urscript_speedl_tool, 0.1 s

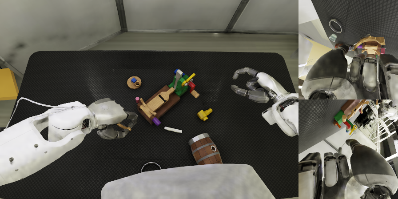R 304 640 368, -82 49 29, -33 2 -94, 28, tips -41 -79 198, -37 -111 198, -18 -77 99, 1 -78 93, 19 -85 82. L -65 660 201, 35 92 -14, 45 -3 89, 6, tips -40 90 190, -41 103 191, -21 74 101, -1 77 95, 18 83 84. Camera 786, 0 91 42, 100 0 0

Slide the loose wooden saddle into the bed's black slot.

speedl(in_tool([0.000, 0.000, 0.000, 0.00, 0.00, 0.00]), a=5) # right
rq_move(174) # right
set_thumb([0.000, 0.000, 0.000]) # right
set_index([0.000, 0.000, 0.000]) # right
set_middle([0.000, 0.000, 0.000]) # right
set_ring([0.000, 0.000, 0.000]) # right
set_little([0.000, 0.000, 0.000]) # right
speedl(in_tool([-0.205, 0.203, -0.061, 0.19, 0.11, 0.43]), a=5) # left
rq_move(255) # left
set_thumb([0.000, 0.000, 0.000]) # left
set_index([0.000, 0.000, 0.000]) # left
set_middle([0.000, 0.000, 0.000]) # left
set_ring([0.000, 0.000, 0.000]) # left
set_little([0.000, 0.000, 0.000]) # left
